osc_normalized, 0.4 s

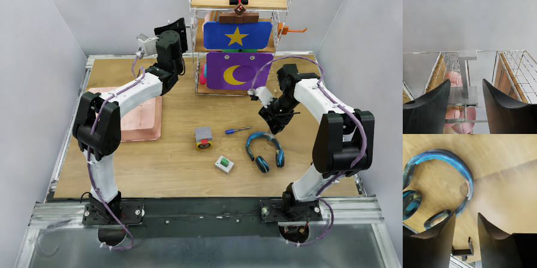R 282 -280 94, 9 21 -97, 79 -61 -6, 31. L 561 58 321, 99 12 -1, 1 0 100, 46. Camera -167 -19 861, 49 2 -87, -1 -100 -2

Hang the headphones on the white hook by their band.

[0.007, 0.005, -0.057, 0.003, 0.011, 0.002, 0.26, -0.078, 0.011, -0.032, 0.016, 0.015, -0.005, -0.12]
